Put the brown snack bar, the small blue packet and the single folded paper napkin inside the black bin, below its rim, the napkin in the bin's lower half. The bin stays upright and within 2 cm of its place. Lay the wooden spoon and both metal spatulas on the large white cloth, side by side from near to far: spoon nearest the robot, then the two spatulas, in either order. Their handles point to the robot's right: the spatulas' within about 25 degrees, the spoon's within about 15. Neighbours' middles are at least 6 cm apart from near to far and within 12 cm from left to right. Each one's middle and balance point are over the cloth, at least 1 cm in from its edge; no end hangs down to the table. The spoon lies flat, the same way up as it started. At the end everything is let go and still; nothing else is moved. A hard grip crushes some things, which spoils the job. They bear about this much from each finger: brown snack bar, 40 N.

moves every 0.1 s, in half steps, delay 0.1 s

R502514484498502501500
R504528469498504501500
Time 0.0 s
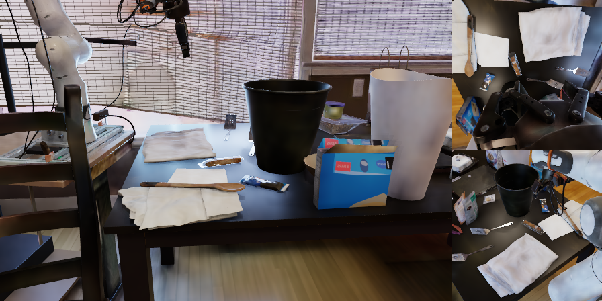C519 R470521539515597517490485598089e350436572

R506564429496510505489
R509594394493514507489
R510620366489516509483
R513632353489514512493
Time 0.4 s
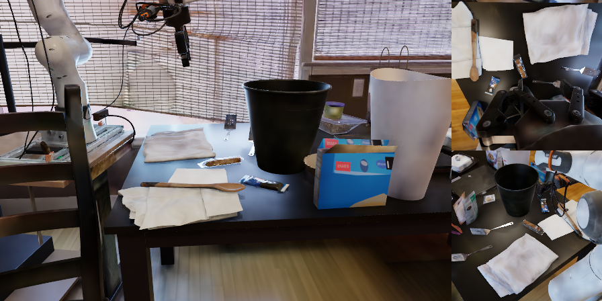C519 R470531529514598514498486599077e357436570

R517634350489514512485
R521630350489514512492
R527624348489514512485
R531622350490516511492
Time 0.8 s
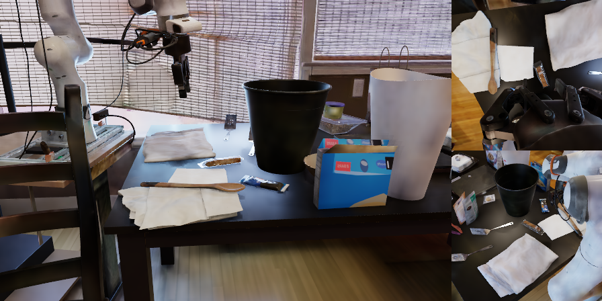C519 R470552508508599508507491599060e374439565

R533624349491516508485
R533626347491516508492
R532628352491514508486
R531628358491514508493
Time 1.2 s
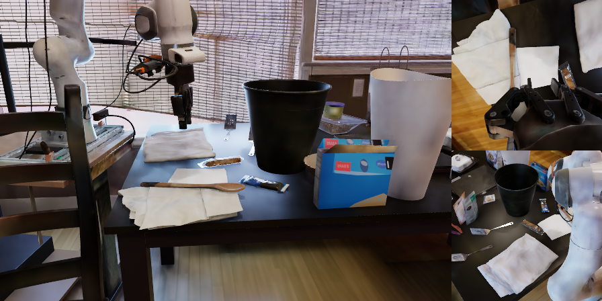C519 R472570488503600503517496599045e393447558

R529618388493510507492
R528610415495506503500
R527584446
R525560469
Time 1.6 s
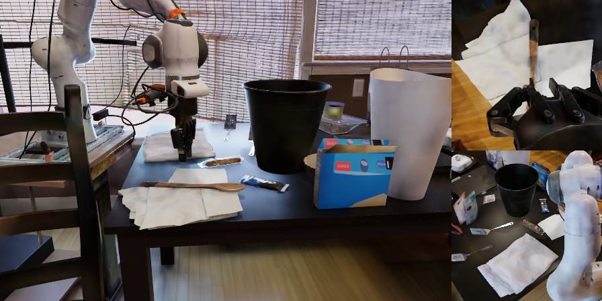C519 R473588474498600500522500598037e406458551

R523530480
R520508487
R517496489
R513494491
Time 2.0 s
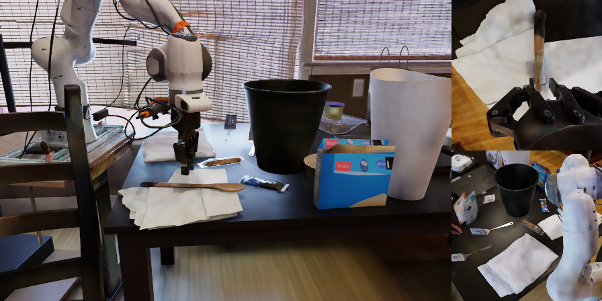C519 R474592473498600500522501598037e410462550

R512494492
R510496493
R507498493
R504498495
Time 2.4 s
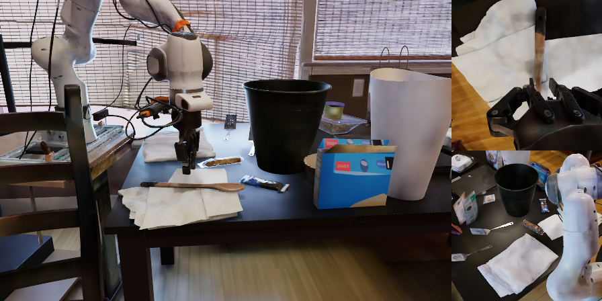C519 R475591472499600500522500598037e410462549

R503500498
hold
hold
hold
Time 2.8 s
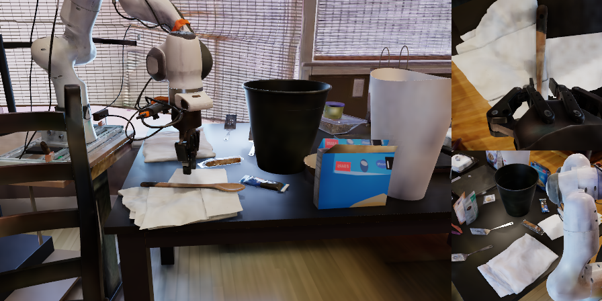C519 R475591472500600500521500598037e410462549

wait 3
R501516502
R502530503498498501500
R503548505
R502558506
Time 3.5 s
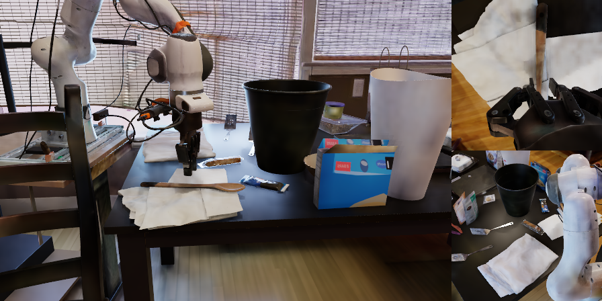C519 R476594472500600500521500598037e411464548

R501562504
R498558501
R499546498
R502534496
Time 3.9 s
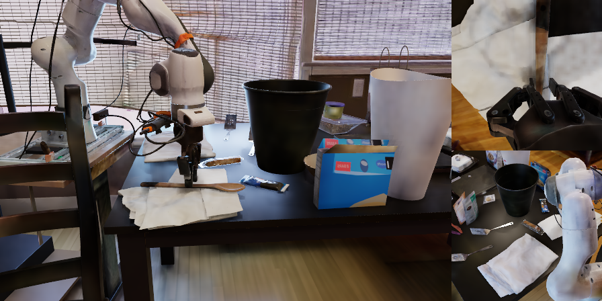C519 R475603474499600499521501598037e414467547

R504518495
R502508496
R502508499
R502508499
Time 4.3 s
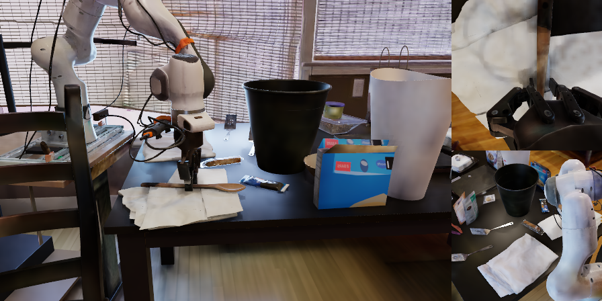C519 R476605473500600499521501598037e414469546

R502508499
R502508499
R502508499502498499463
R502506499500498500463
R500508500501498502466
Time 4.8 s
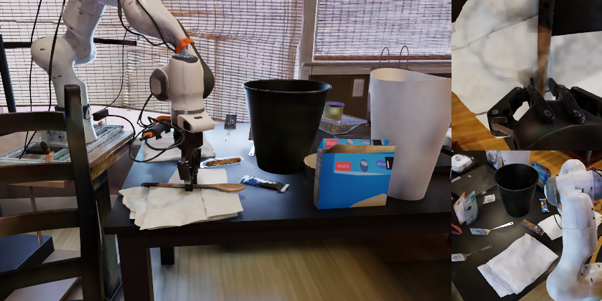C519 R476605472500600499520501598025e414469546

R500508507501500502476
R501508509501500502482
R500506507501500502482
R500506507501500502482
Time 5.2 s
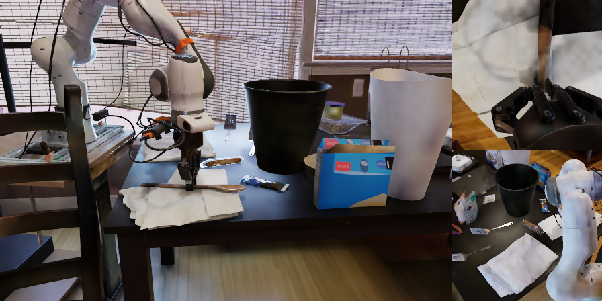C519 R476605472500600499520501598019e414469546

R500506507
R500506507
R500506507
R498506508
R498488508
R497468509
R493440514
R484412520
R479402523
R472402523
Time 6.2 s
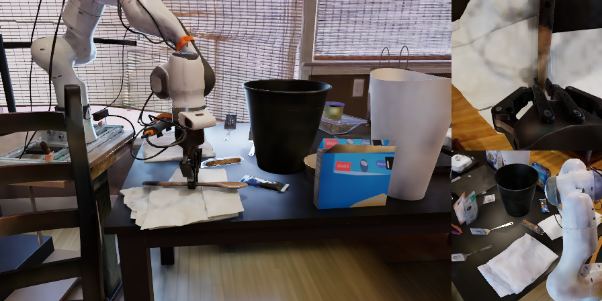C519 R478600472502600499519501598019e413467547

R467422522
R464444521
R464462519502502506490
R468470516502502506490
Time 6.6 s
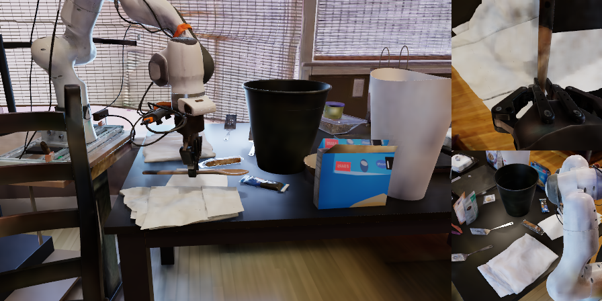C519 R478594473503600500519500598019e411463548

R468470514502502506490
R472468511500502507490
R476468511
R485474510
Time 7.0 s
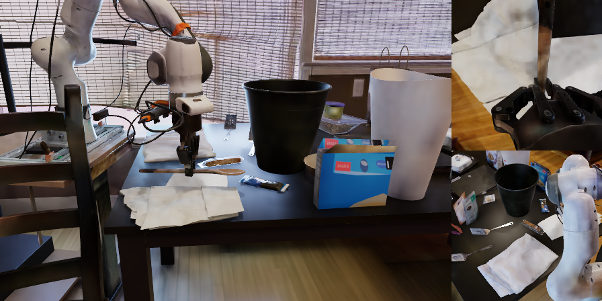C519 R474593474500600500519500598019e410462549

R494484509
R498494504
hold
R502506496
